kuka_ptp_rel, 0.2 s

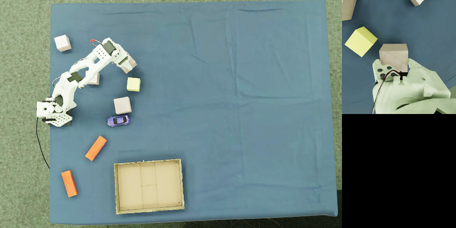R joints -39 35 -42 91 -87, 211 163 66, 7 6 -100, -63 77 0, 49. Camera 343 -103 1113, 3 8 -100, 100 -2 2

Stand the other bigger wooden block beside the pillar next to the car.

PTP_REL {A1 -0.09, A2 -0.65, A3 1.15, A4 -0.61, A5 -0.08}
GRIP(6.8)
